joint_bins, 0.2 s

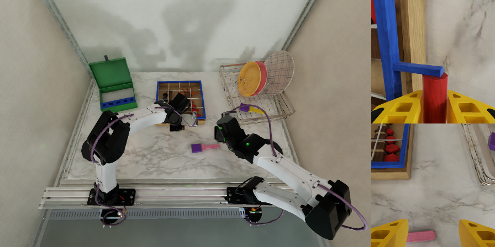R joints 40 58 40 -33 26 27, 260 -193 159, 72 0 -70, 2 -100 1, 46. L joints -40 114 82 -36 0 49, 340 2 64, 28 -26 -92, -96 -3 -28, 18. Camera -116 -2 854, 51 -2 -86, -1 -100 2

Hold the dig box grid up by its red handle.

128 128 128 128 128 128 125 128 128 128 128 128 128 34
